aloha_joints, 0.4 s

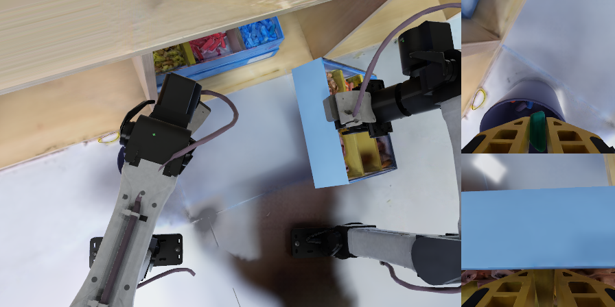R joints 0 92 89 -91 -23 -100, 264 -165 214, -6 39 -92, 99 16 1, 12. L joints -18 73 59 -66 -1 19, 226 164 139, 16 -2 -99, -58 -81 -7, 10. Camera 129 157 794, 11 -18 -98, -2 -98 18
[-0.310, 1.282, 1.024, -1.156, -0.018, 0.327, 0.11, -0.003, 1.612, 1.561, -1.588, -0.396, -1.742, 0.13]

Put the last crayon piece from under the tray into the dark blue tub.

[-0.098, 1.187, 0.908, -1.164, -0.002, 0.605, 0.00, -0.003, 1.612, 1.561, -1.588, -0.396, -1.742, 0.00]
